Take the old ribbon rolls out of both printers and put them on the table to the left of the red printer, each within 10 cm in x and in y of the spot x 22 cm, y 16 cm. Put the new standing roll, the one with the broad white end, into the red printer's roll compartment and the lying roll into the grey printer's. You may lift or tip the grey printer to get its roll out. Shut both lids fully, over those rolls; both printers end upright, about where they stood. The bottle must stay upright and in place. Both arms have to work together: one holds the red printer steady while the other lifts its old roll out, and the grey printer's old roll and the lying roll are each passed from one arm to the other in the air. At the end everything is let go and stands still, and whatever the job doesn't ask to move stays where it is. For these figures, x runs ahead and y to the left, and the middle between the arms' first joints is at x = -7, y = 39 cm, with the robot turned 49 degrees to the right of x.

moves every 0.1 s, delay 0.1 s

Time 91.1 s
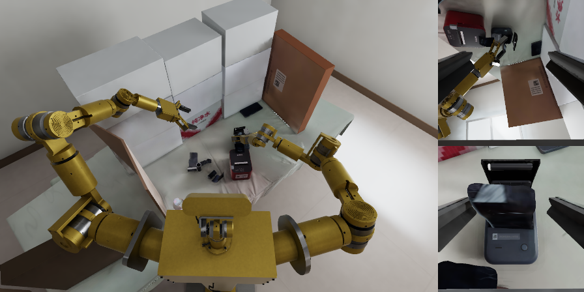C556 R533795471486573567598500521089e608721379 L467721440557575534466483593090e385623351

R501501495
R500500496498500500500
R501501495
R501500496498500500500
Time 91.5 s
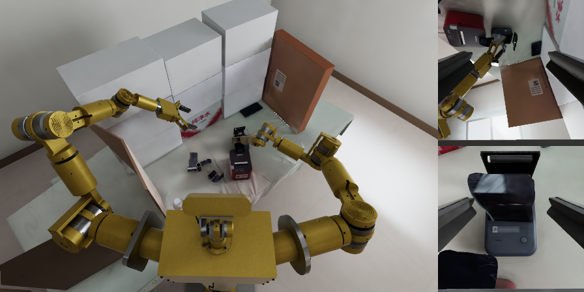C556 R533796469487575565598500521089e608720379 L467721440557575534466483593090e385623351

R501501496
R501500497499500499500
R501500497498500499500
R499499497
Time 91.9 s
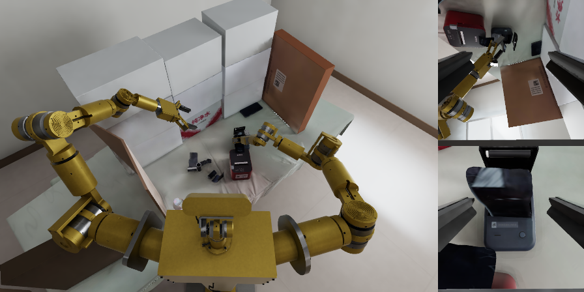C556 R534796467487577563598500520089e608720379 L467721440557575534466483593090e385623351

R500500497
R500501497499500500500
R500500497
R500500498499500500500
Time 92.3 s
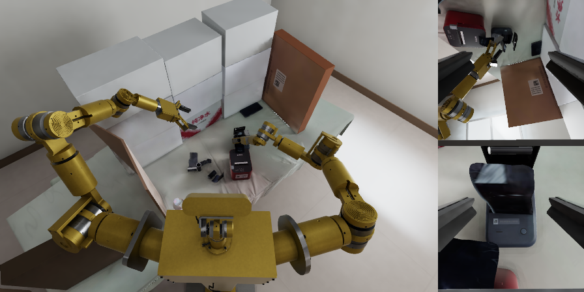C556 R534796466487578561598500521089e608720380 L467721440557575534466483593090e385623351

R500500498
R500500497499500500500
R500500497
R500500498499500499500
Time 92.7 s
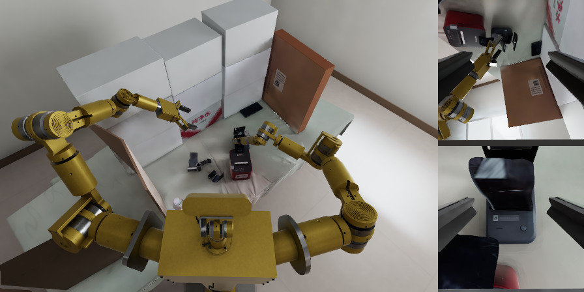C556 R534797465487579560598500520089e608719380 L467721440557575534466483593091e385623351

R500500498
R500500498499500500500
R500500498
hold
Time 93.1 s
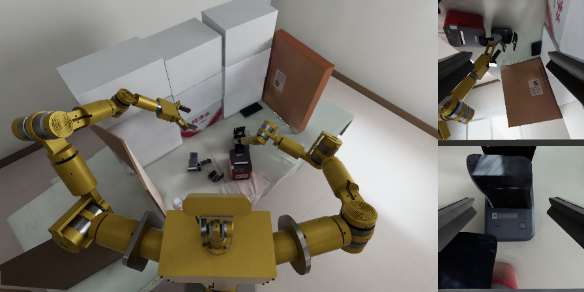C556 R535797464488580559598500520089e608719380 L467721440557575534466483593091e385623351

hold
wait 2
R498505502e497501499
R497513506e493505498
R499516506e492506498
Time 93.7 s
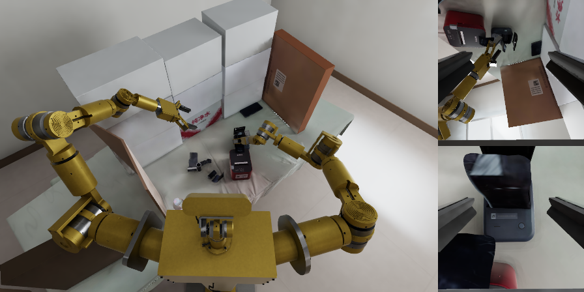C556 R535797465488580559598500520089e608719380 L467721440557575534466483593091e385623351

R499509501e495504499
R500502499
hold
hold
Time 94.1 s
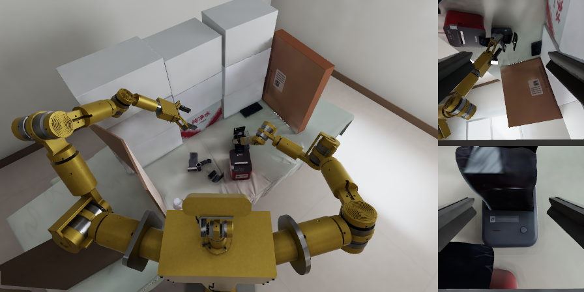C556 R534800466488580559598500520089e606720379 L467721440557575534466483593091e385623351

hold
R499505500
R498509501
R497510500
R498506500
R499505501
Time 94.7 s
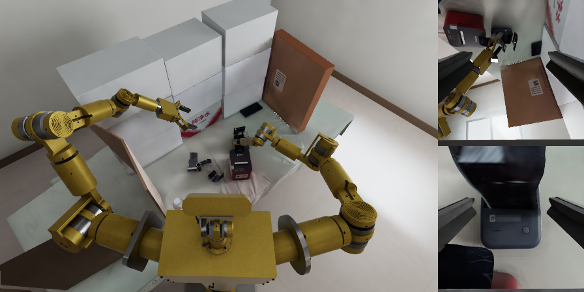C556 R534803466488580559598500520089e605721379 L467721440557575534466483593091e385623351

R499506502
R499507501
R500506501
R500505502
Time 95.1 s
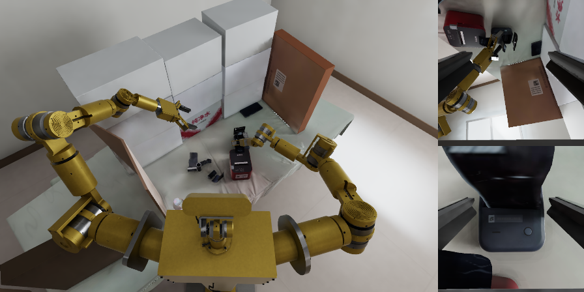C556 R533806467488580559598500520089e604722378 L467721440557575534466483593091e385623351

R500505502
R499504501
R499504500
R499503501
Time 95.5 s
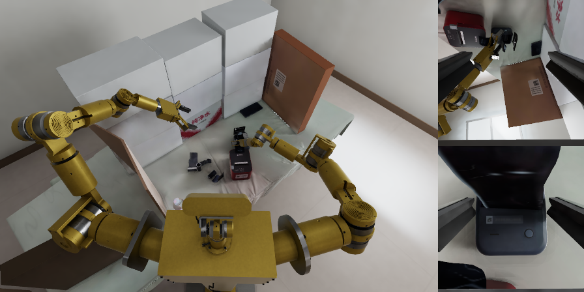C556 R533807468488580559598500520089e603723378 L467721440557575534466483593091e385623351

R500503501
R500503501
R500503501
R499503500
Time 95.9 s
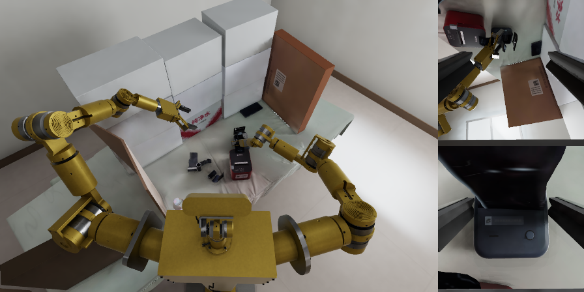C556 R533809469488580559598500520089e603724378 L467721440557575534466483593091e385623351

R499503500
R500502501
R500502501
R500502500
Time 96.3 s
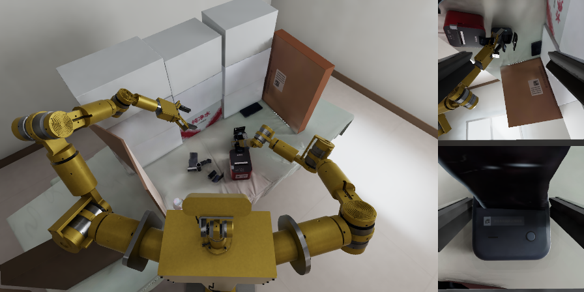C556 R533810469488580559598500520089e602724378 L467721440557575534466483593091e385623351

R499502500
R499502501
R500503501
R500503501
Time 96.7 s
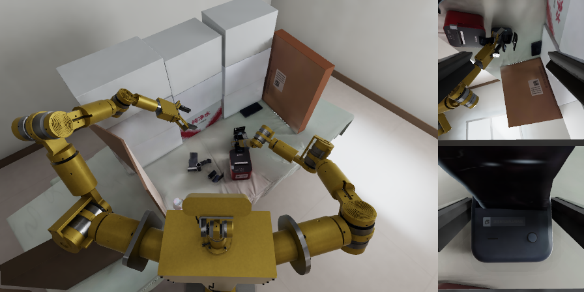C556 R533810469488580559598500520089e602724377 L467721440557575534466483593091e385623351

R500502500
hold
hold
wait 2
R500500500499500500460
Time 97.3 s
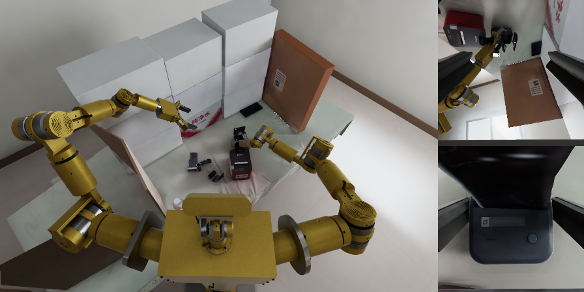C556 R533811469488580559598500520089e601724377 L467721440557575534466483593091e385623351

R500500500499500500460
R500500501500500500460
R500500500500500500460
R499500499500500500460
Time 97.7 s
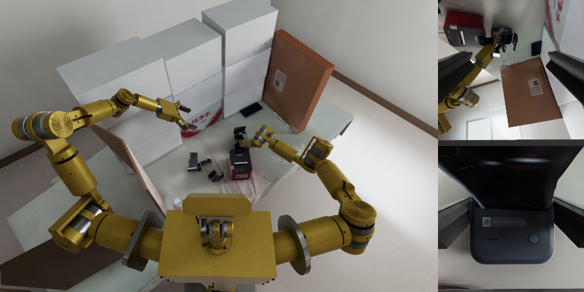C556 R533811470488580559598500520084e601724377 L467721440557575534466483593091e385623351

hold
hold
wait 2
R502486502e503493503
R507457503e510479509
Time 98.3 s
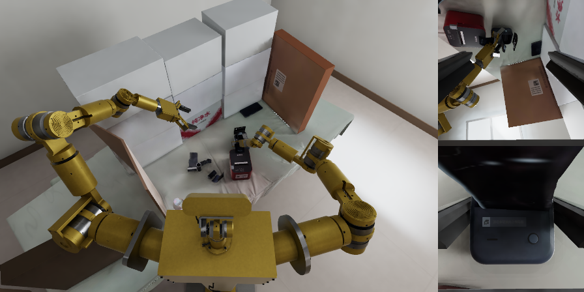C556 R533811469488580558598500520084e602723378 L467721440557575534466483593091e385623351

R511436503500501499490e515470512
R511444504e512474509
R504473503e507487504
R502493503
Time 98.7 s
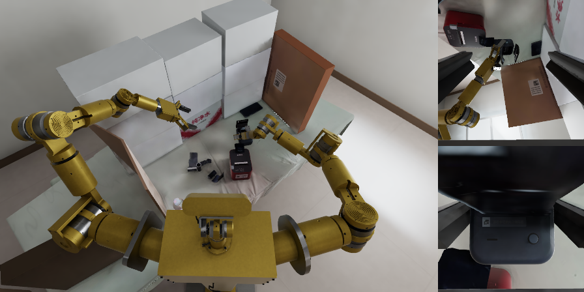C556 R536792469489581558598499520084e606715381 L467721440557575534466483593091e385623351

R501499501
hold
hold
hold
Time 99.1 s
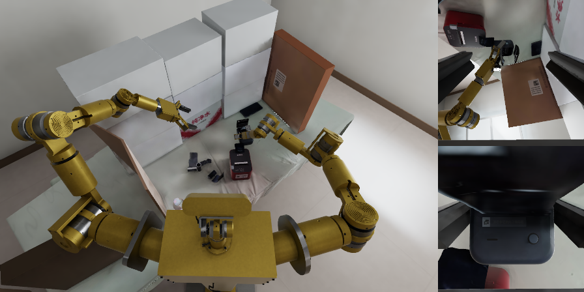C556 R537792469490581558598498520084e606715381 L467721440557575534466483593091e385623351

hold
R503502500498503503490e502500500
R511507499492512511490e509501500
R521512499485523520490e516503500
R527511501480532528490e523504500
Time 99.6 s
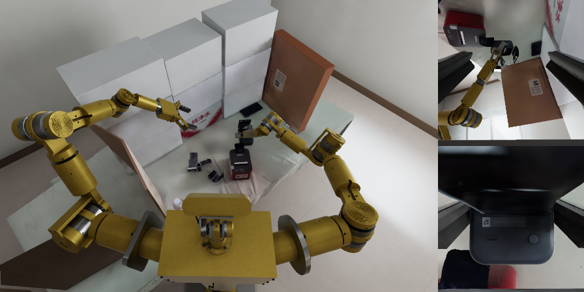C556 R539793468486584552599512506084e609715381 L467721440557575534466483593091e385623351

R529505504478537533490e528503499
R531495511478540535490e530503498
R530485518479539534490e529502497
R529479521482534531490e525500497
